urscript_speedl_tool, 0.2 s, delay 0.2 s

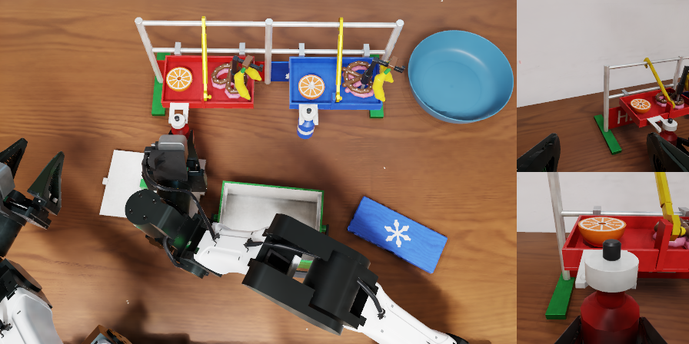R -140 806 350, 4 12 99, 100 0 -4, 31. L -308 648 256, 36 3 93, 93 -1 -36, 54. Camera 901, -1 94 33, 100 1 0

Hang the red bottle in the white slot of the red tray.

speedl(in_tool([0.002, -0.002, 0.018, 0.00, 0.00, 0.00]), a=5) # right
rq_move(188) # right
speedl(in_tool([0.000, 0.000, 0.000, 0.00, 0.00, 0.00]), a=5) # left
rq_move(103) # left
